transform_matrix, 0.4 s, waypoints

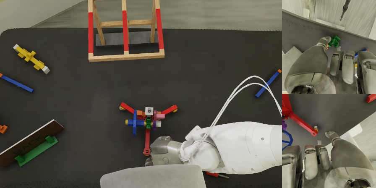R 271 -23 92, 23 11 -97, 0 -99 -12, 30, tips -50 -71 197, -46 -107 197, -28 -73 100, -8 -77 94, 10 -85 84. L 393 582 36, 15 27 -95, 88 -47 1, 36, tips -52 70 195, -50 115 194, -28 77 99, -7 79 94, 11 85 83. Camera 170 35 1015, 32 1 -95, 2 -100 0
right matrix: 0.973 -0.004 0.229 0.271 -0.031 -0.993 0.111 -0.023 0.227 -0.115 -0.967 0.092; gripper: 0.030; thumb: -0.050 -0.071 0.197; index: -0.046 -0.107 0.197; middle: -0.028 -0.073 0.100; ring: -0.008 -0.077 0.094; little: 0.010 -0.085 0.084
left matrix: 0.445 0.883 0.150 0.393 0.841 -0.469 0.268 0.582 0.307 0.007 -0.952 0.036; gripper: 0.036; thumb: -0.052 0.070 0.195; index: -0.050 0.115 0.194; middle: -0.028 0.077 0.099; ring: -0.007 0.079 0.094; little: 0.011 0.085 0.083

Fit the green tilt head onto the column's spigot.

right matrix: 0.975 -0.012 0.224 0.271 -0.036 -0.994 0.102 -0.023 0.221 -0.107 -0.969 0.092; gripper: 0.032; middle: -0.028 -0.073 0.099
left matrix: 0.444 0.883 0.156 0.393 0.841 -0.470 0.269 0.582 0.311 0.012 -0.950 0.033; gripper: 0.023; thumb: -0.048 0.076 0.193; index: -0.048 0.110 0.192
